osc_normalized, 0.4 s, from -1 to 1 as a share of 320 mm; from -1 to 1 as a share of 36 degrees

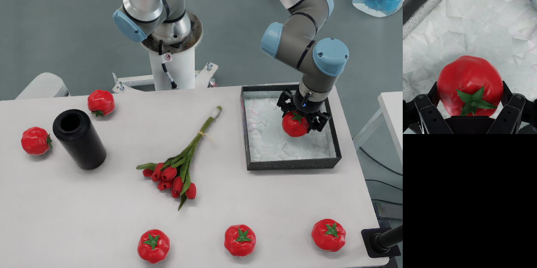R 237 538 68, 0 0 -100, -24 -97 0, 79. Camera 834 496 973, -44 -19 -88, -41 91 1

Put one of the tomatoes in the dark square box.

[0.136, -0.072, 0.074, -0.059, -0.187, -0.058, 0.12]
